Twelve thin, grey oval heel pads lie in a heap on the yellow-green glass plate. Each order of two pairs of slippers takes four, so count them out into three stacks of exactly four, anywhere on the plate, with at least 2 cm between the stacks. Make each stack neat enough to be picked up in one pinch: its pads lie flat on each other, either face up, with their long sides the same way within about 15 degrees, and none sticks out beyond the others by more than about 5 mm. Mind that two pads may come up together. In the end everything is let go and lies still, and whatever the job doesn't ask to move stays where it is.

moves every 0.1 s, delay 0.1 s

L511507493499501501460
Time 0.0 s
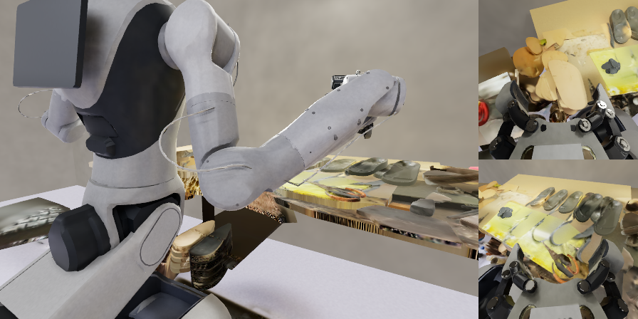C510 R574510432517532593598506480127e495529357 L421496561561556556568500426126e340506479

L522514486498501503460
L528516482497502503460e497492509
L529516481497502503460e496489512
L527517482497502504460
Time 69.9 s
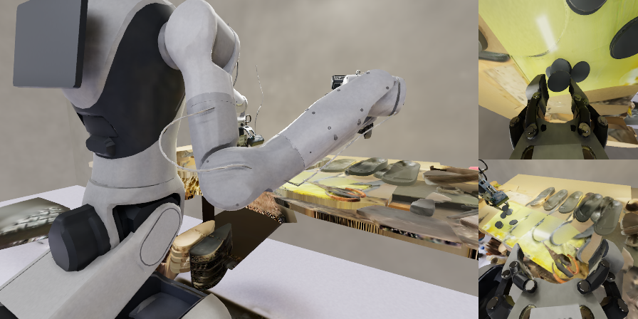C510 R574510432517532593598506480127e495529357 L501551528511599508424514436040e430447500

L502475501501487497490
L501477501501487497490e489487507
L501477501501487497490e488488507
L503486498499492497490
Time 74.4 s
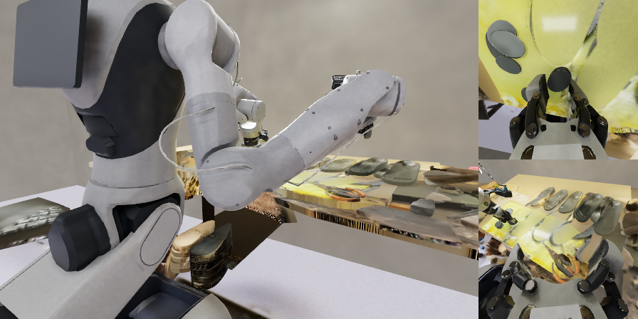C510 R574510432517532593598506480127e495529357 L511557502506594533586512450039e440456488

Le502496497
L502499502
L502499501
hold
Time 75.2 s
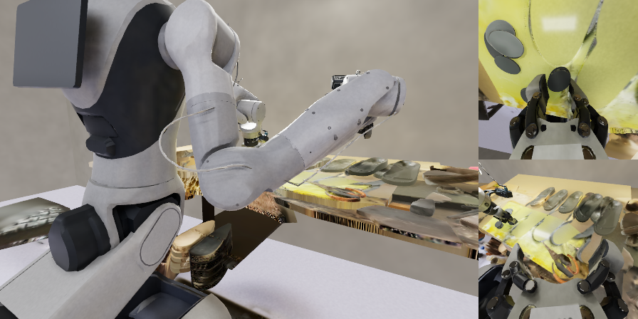C510 R574510432517532593598506480127e495529357 L511557502507594533585512449039e441456487

L500500500500500499514
L500500500500500499511
L499500500500499500507
hold
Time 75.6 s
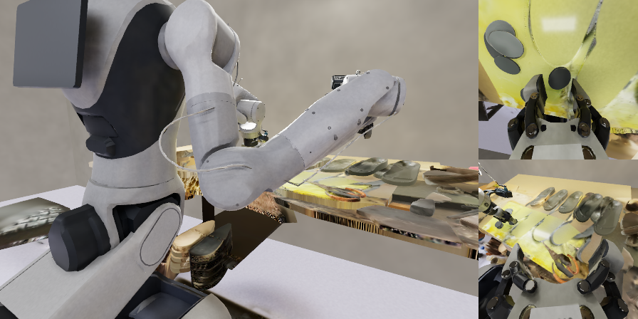C510 R574510432517532593598506480127e495529357 L511557502507594533586512449049e441456487

hold
hold
L494481506498499499500
L488461512496498498500
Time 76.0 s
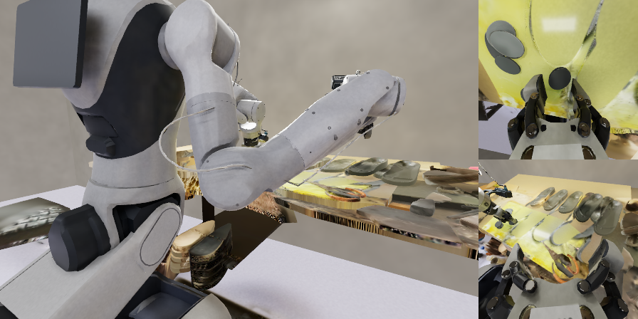C510 R574510432517532593598506480127e495529357 L510555501507595531586511450049e438453490

L483467525496497496500
L478486526496497496500
L475497523495497497500e478482519
L485497515497498498500e489482507
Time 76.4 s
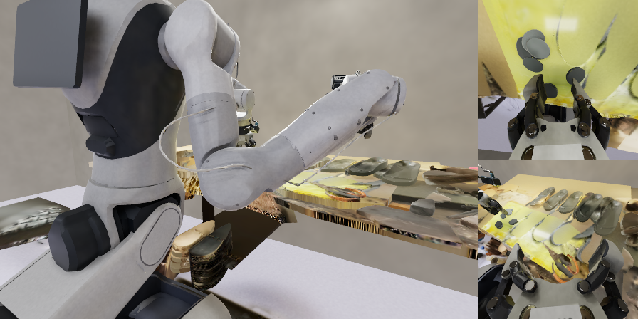C510 R574510432517532593598506480127e495529357 L503547509510596526588503453049e431445499

L486496518500498499500
L487498516498498499500
L487498516
L489499512499499499500e495487501
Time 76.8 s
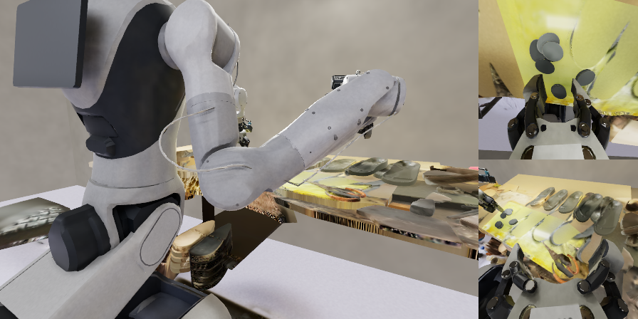C510 R574510432517532593598506480127e495529357 L497546516512597523589500455049e426440502

L491499509e498486498
L492498512501499500500
L495499507
L495499507499499499500
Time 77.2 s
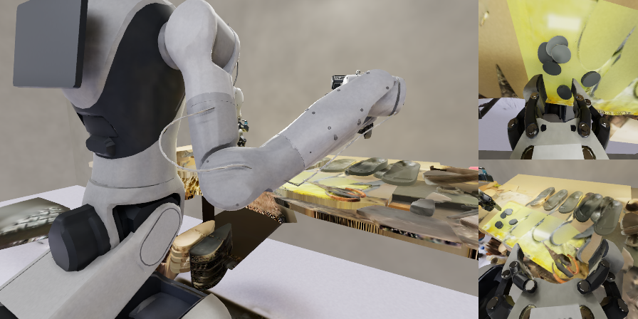C510 R574510432517532593598506480127e495529357 L495546518512597522590498456049e424437502

L495499506e499491498
L494499507e500490496
L495499507501500500500
L497500503
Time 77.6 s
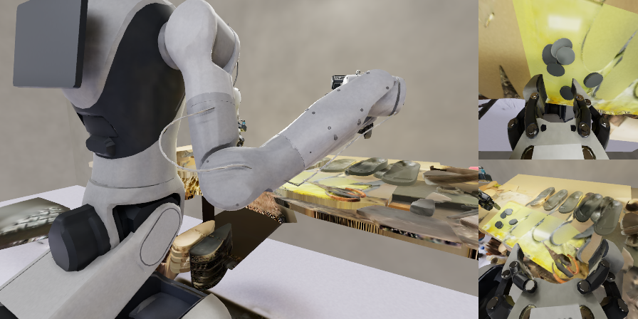C510 R574510432517532593598506480127e495529357 L493546520513597520590497457049e424435502

L498499502
L499499502
L500499503
L500499502
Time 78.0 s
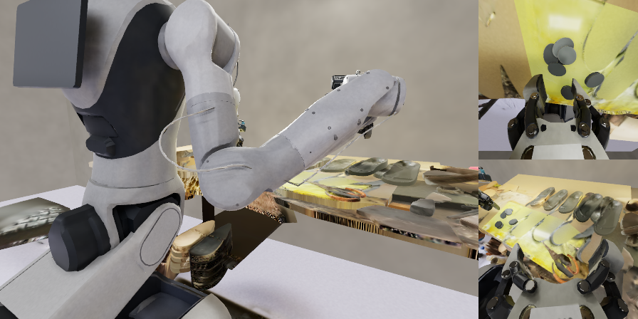C510 R574510432517532593598506480127e495529357 L492545521513597521590497457049e424435502

L500499502
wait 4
L499512500500501501500
L498521499500503502500
L497523496500503503500
L499518497
L500515498
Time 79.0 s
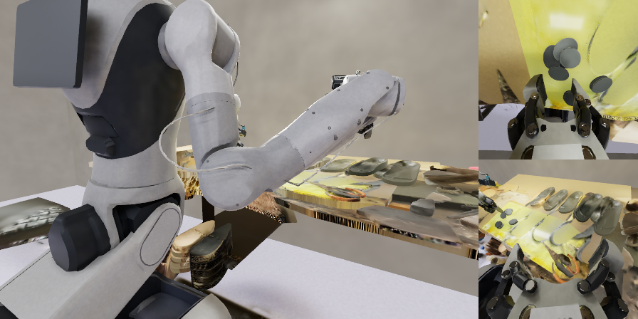C510 R574510432517532593598506480127e495529357 L492553521512597521589499455049e425439502

L500513498500502501500
L500511498
L500509498
L499508498
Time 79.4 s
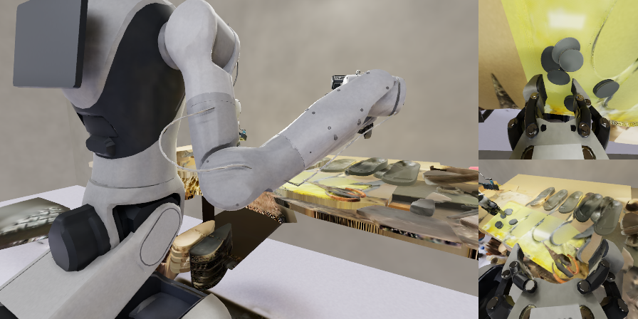C510 R574510432517532593598506480127e495529357 L492556521512597521589499454049e427442502

L500507498
L500506498
L501506498
L501506499
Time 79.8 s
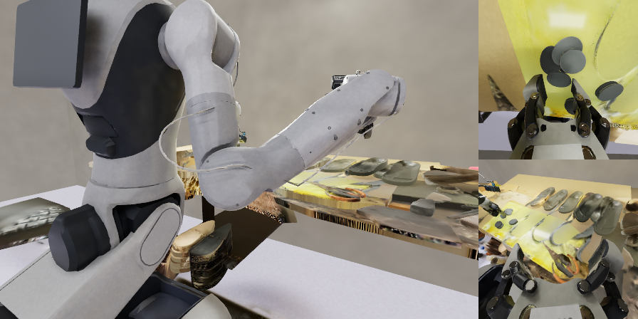C510 R574510432517532593598506480127e495529357 L492559521512597521589499454049e427444502

L500504498
L500502498
L500501498
L500501498
L500502498
L500501498
hold
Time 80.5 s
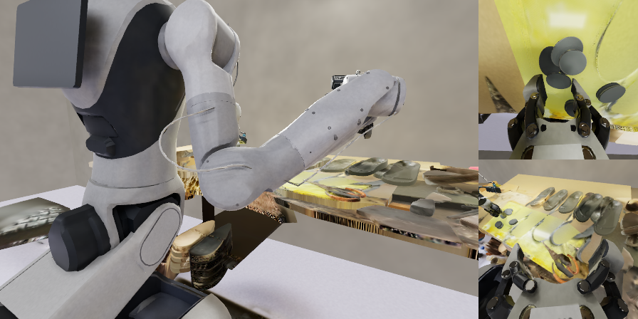C510 R574510432517532593598506480127e495529357 L492560521511597521588499453049e427444502

hold
hold
L500500500500500500479
L500500500500500500479
L500500500500500500487
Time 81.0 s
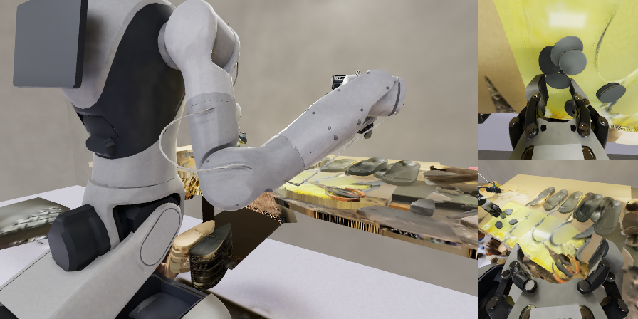C510 R574510432517532593598506480127e495529357 L492560521511597521588499453041e427444502

L500500500500500500488
L500500500500500500488
L500494499
L500488498
L503479499500505501490
L506473500500509502490
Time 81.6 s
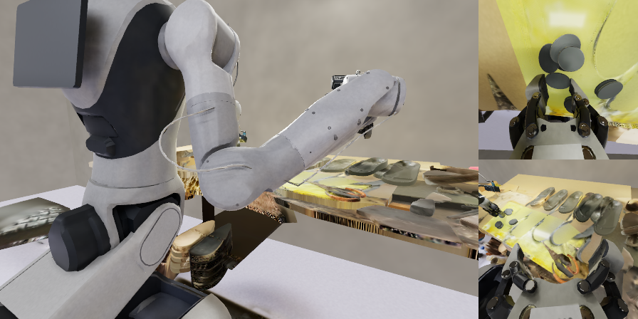C510 R574510432517532593598506480127e495529357 L492556520511597519587500450041e427441501

L510473501501512501490
L511476500500514501490
L511478501500514502490
L513477503501513502490e501493496
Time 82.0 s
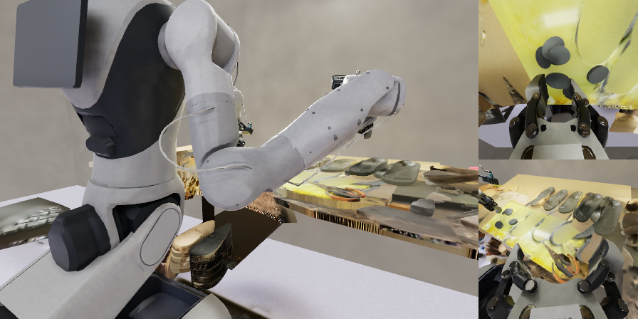C510 R574510432517532593598506480127e495529357 L495547519512598517577502436041e428435499

L508486503501507501490e499498500
L505495500
hold
hold
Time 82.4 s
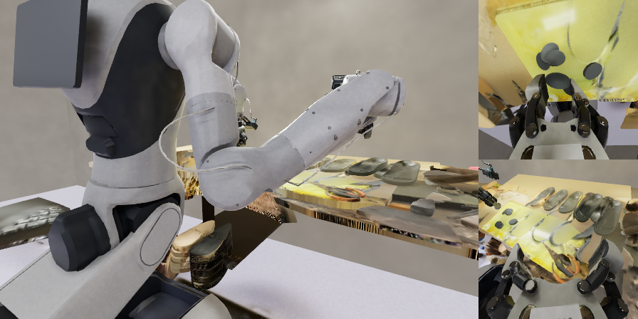C510 R574510432517532593598506480127e495529357 L498542520512598517571504429041e429434497

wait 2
L503501496499508500490
L505503492499517502490
L505504492500519503490
L507504492500519502490
L506504492500519502490e502509502
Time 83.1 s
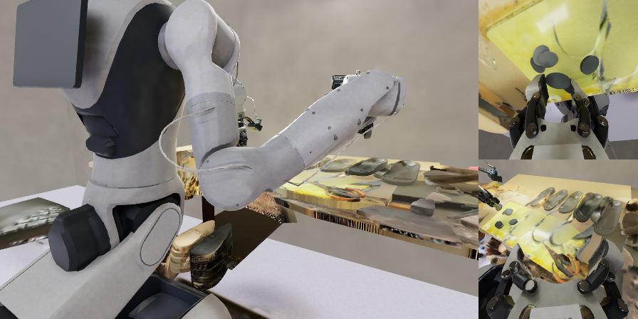C510 R574510432517532593598506480127e495529357 L500543517514598512552504415041e430434496

L505504492500519503490e501511503
L507504489498518502490
L508504490499518502490
L507505490500519503490
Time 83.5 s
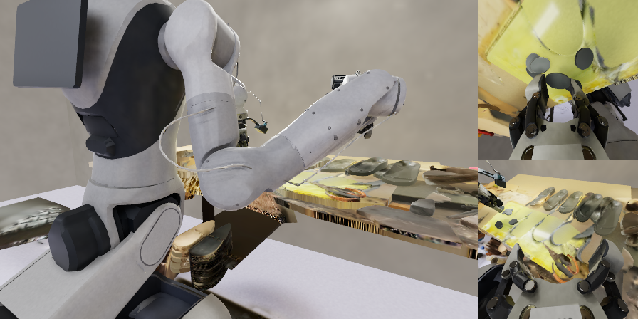C510 R574510432517532593598506480127e495529357 L503545513513599507522504403041e431438496

L506505491500519503490
L506504492500519502490e502513502
L507504492500519502490e501515503
L508504488498518502490
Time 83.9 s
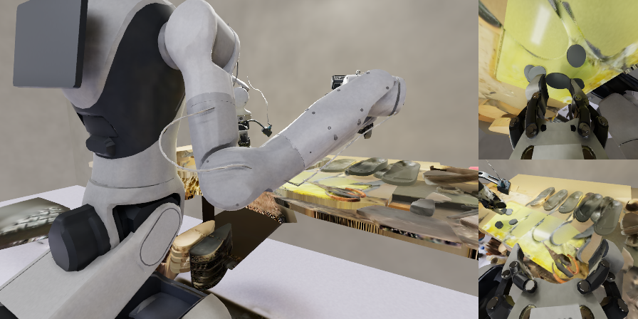C510 R574510432517532593598506480127e495529357 L506546510510599504492505400041e434442494

L508504489499518502490
L508504489500519502490
L507505491500519502490e504517498
L507506491499519502490e503520499
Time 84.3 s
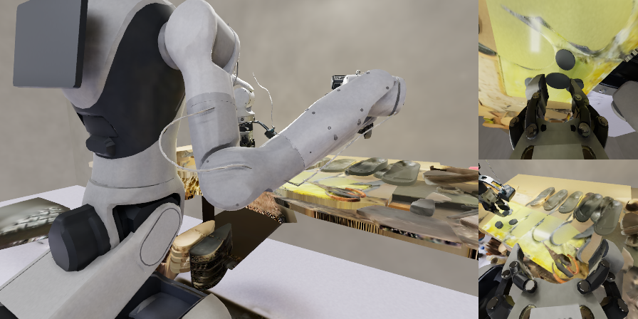C510 R574510432517532593598506480127e495529357 L508547507508600502467504406041e436446493

L507507488497518502490
L507507491499518502490
L507508491500518502490
L504510495500513502490
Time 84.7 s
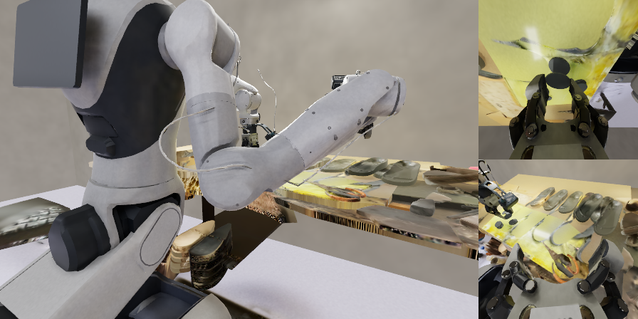C510 R574510432517532593598506480127e495529357 L511550503504600498442501419041e438452491

L503510497500508501490e501519499
L502509499500506500490e498518502
L503508493497504499490
L502506496498503500490
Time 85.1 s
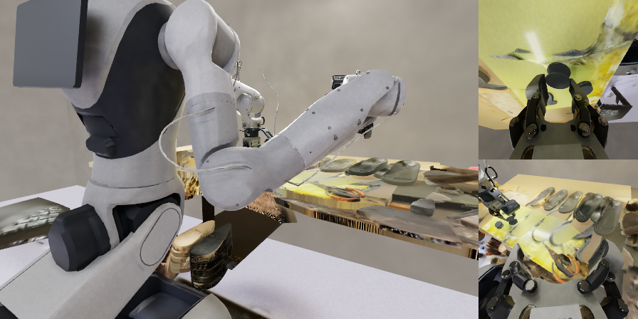C510 R574510432517532593598506480127e495529357 L512554502502600498431500427041e439459489

L502506497499504501490
L502506497
L501506498
L500503499e497505503
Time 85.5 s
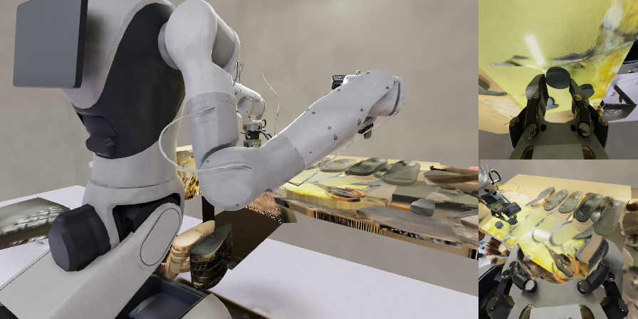C510 R574510432517532593598506480127e495529357 L512556502501600497429499430041e440462487

L500501499e497504504
L501500496
hold
hold
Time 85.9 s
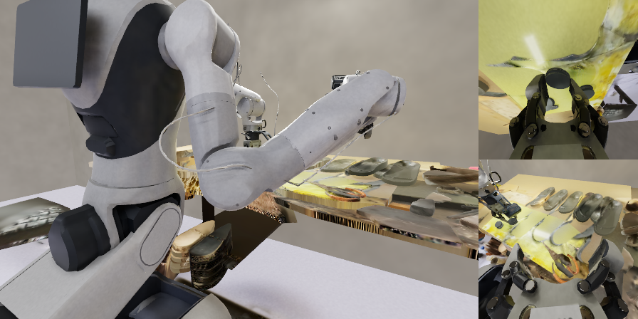C510 R574510432517532593598506480127e495529357 L512556501501600497429499430041e440463488

hold
hold
L500500500500499500514
L500500500500499500509
L501500500500500500505
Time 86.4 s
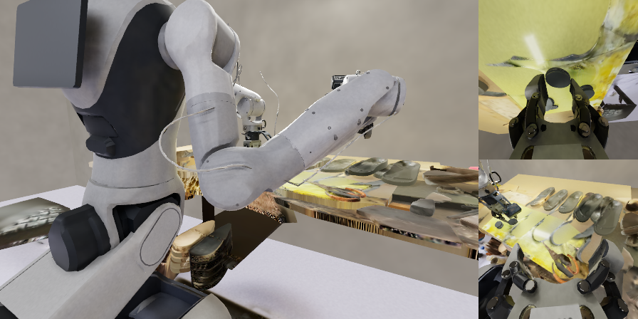C510 R574510432517532593598506480127e495529357 L512556501501600497429499429049e440463488

hold
hold
L500501498
L497481506503499500500
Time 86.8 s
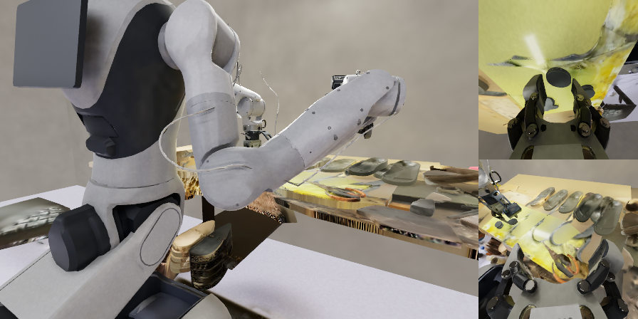C510 R574510432517532593598506480127e495529357 L512556502501600497429499429049e439462488

L494461514505497501500
L491466528507496501500
L489484533507496501500
L486494532506497502500e489501514
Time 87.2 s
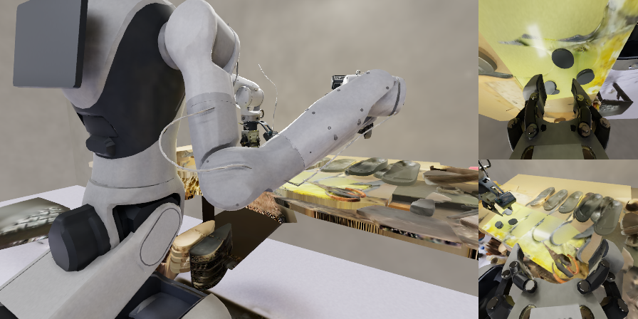C510 R574510432517532593598506480127e495529357 L509546508500600504432503427049e437455493

L491496523505498501500e491504511
L495499512502497500500
L494499513502498500500
L492498518503497500500
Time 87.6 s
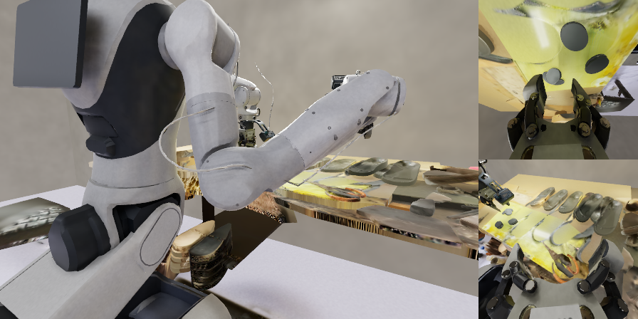C510 R574510432517532593598506480127e495529357 L505545517498599511434507425049e434455496

L493497516503498501500
L495498512503499501500
L497498511
L497498510501498500500
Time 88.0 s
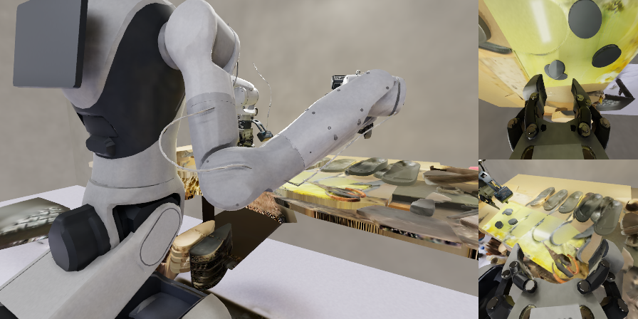C510 R574510432517532593598506480127e495529357 L503544522497599514436509424049e433454498

L497498509501498500500e496504504
L496499508e496504504
L498500505501499500500
L498499506
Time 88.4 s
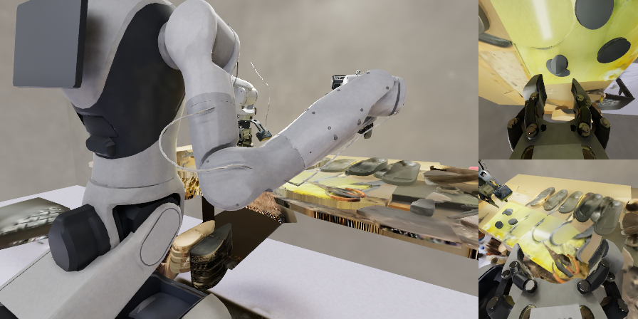C510 R574510432517532593598506480127e495529357 L502544525496599516437510423049e432455499

L498499504
L499499503
L499499503
L499499503
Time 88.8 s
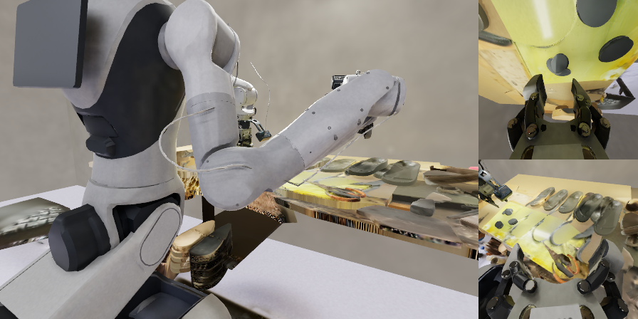C510 R574510432517532593598506480127e495529357 L502544525496599516437510423049e432455499

L499499502
L500499503
L500500502
hold
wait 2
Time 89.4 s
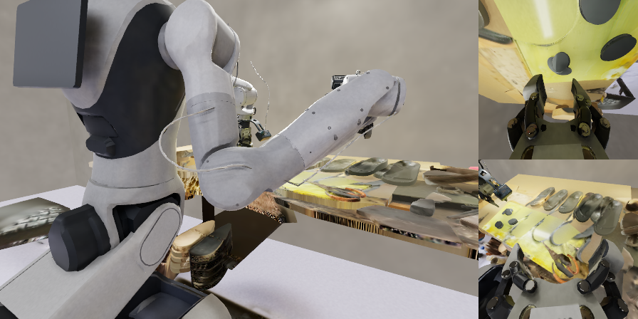C510 R574510432517532593598506480127e495529357 L501544526496598517437510423049e432456498

hold
L501511500500499500493
L501520500500499500493
L500521499
L500516500
L500513501
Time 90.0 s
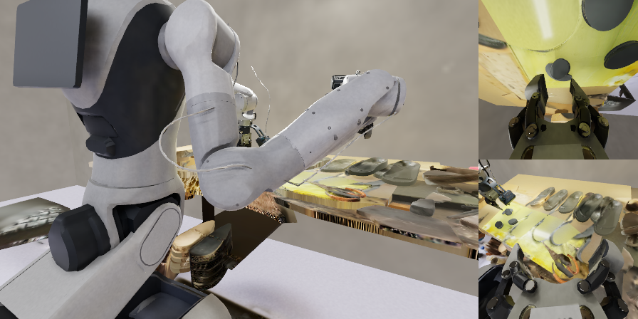C510 R574510432517532593598506480127e495529357 L502551526496598517438511422043e433460497

L500512500
L500509500
L501507500
L501506500
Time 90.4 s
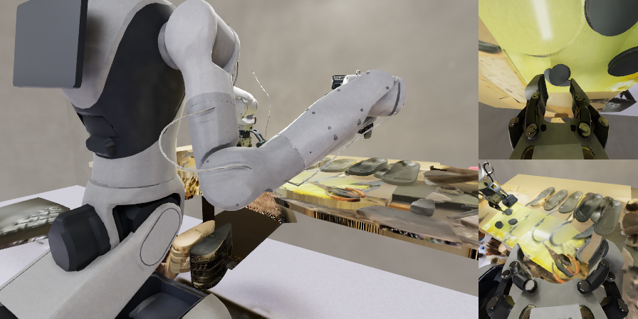C510 R574510432517532593598506480127e495529357 L502554526496598517438511422043e434463495

L500507500
L500505500e500509498
L500504500e500509498
L501505498
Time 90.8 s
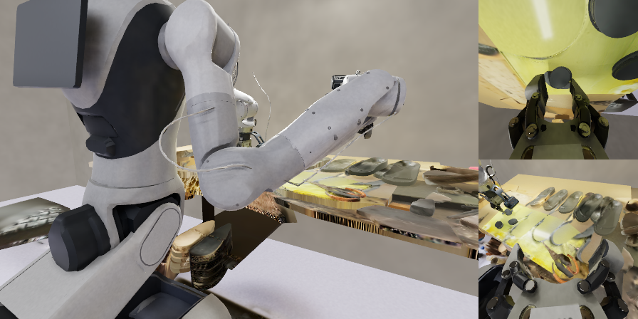C510 R574510432517532593598506480127e495529357 L502557527495598518437511423043e434465495

L499503501
hold
hold
hold
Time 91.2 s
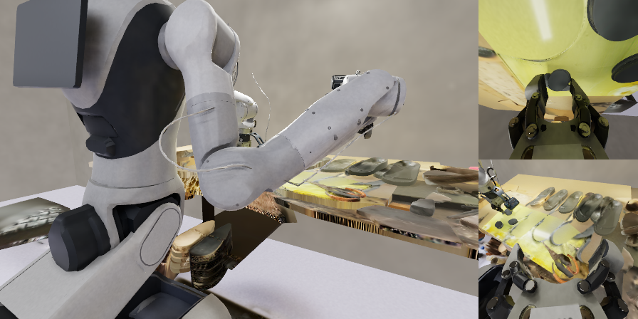C510 R574510432517532593598506480127e495529357 L502558526495598517438510423043e434467494

hold
L501499500500500500478
L500499501500500500478
L500500500500500500487
L500500499500500500487
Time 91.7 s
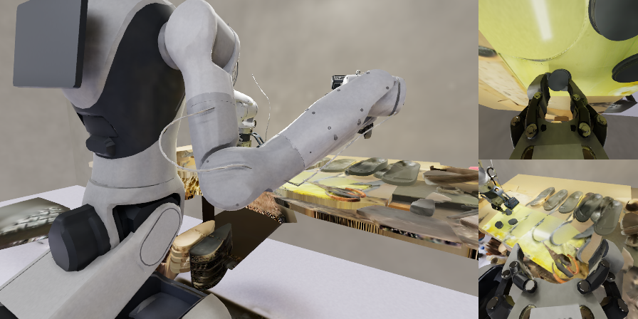C510 R574510432517532593598506480127e495529357 L502558527496598517438510422034e434466494

L500500500500500500488
L500494500
L500488500
L495478497500495498490
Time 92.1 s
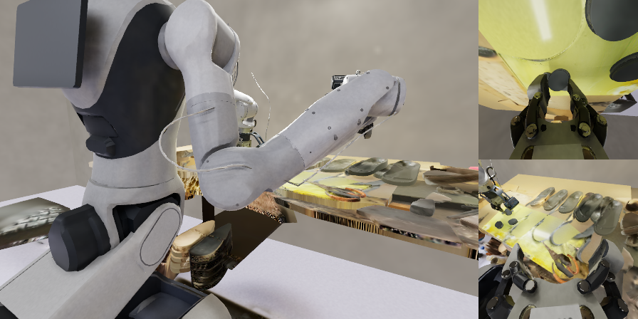C510 R574510432517532593598506480127e495529357 L502556526495598517438510423034e432464497

L489472495499491497490
L484472494498490496490
L482476491498488495490
L479479490498488495490
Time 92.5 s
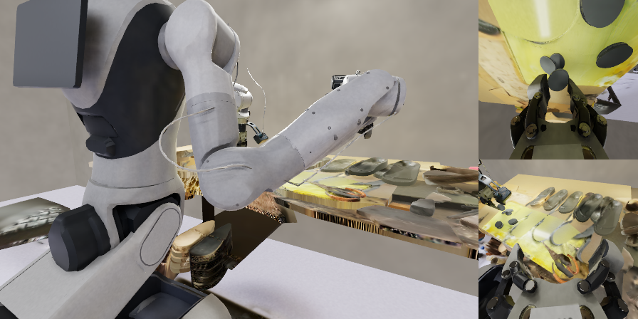C510 R574510432517532593598506480127e495529357 L496545524499599514453512413034e424455505

L479479490498488495490
L488487494498493498490
L497495498
hold
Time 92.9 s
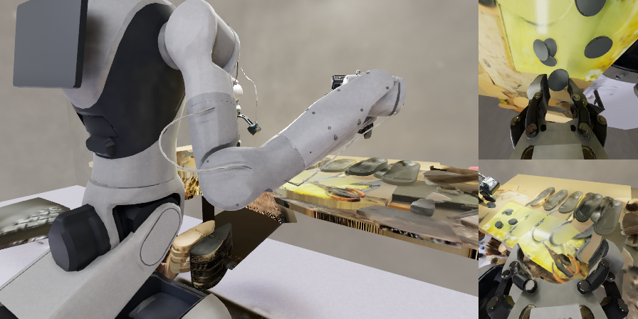C510 R574510432517532593598506480127e495529357 L490540522501599512463511408034e416450511

hold
hold
L494505496499494497490
L489509493498487495490
L485512493497485494490
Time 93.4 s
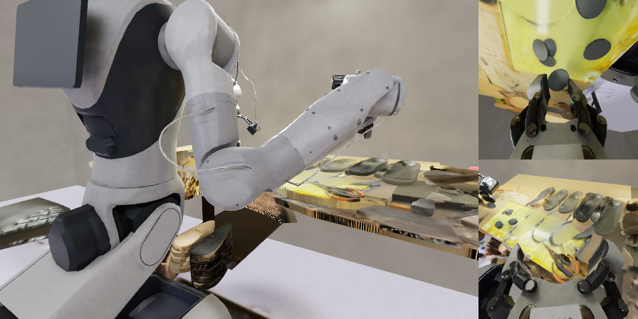C510 R574510432517532593598506480127e495529357 L489541521503599511470512405034e414450512

L486512492496486494490
L485512493496486494490
L486512493497485494490
L487513493496485494490
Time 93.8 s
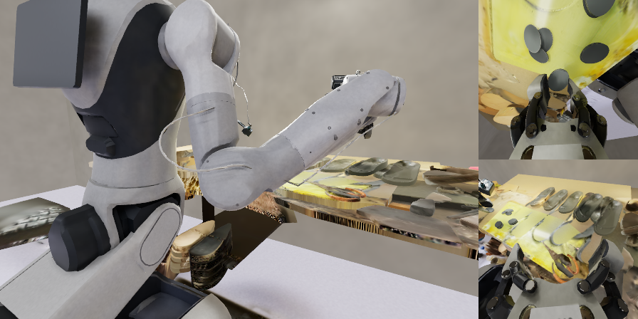C510 R574510432517532593598506480127e495529357 L483546518511599509496509401034e404453516

L488515493496485494490
L490517495497485494490
L492517495497486495490
L495511496497491497490
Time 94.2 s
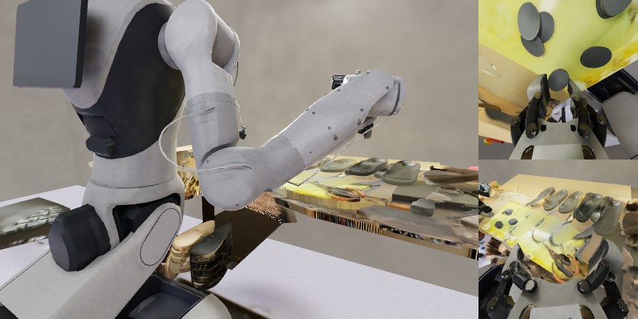C510 R574510432517532593598506480127e495529357 L480552516518598508516505401034e398457518

L497509498498495498490e492513501
L499509500499496498490e494513500
L498511499499496498490
L499509500499496498490
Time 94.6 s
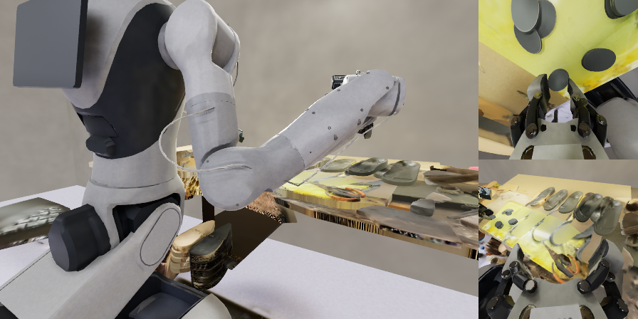C510 R574510432517532593598506480127e495529357 L479556515521598507524502403034e395462519

L498507500499496499490
L499507501500497499490
L499506501500498499490
L499506501
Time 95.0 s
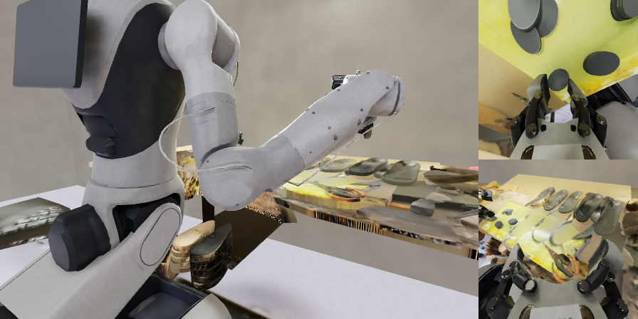C510 R574510432517532593598506480127e495529357 L479558515522597507527501404034e394464518

L499505502
L499503501
L499502500
hold
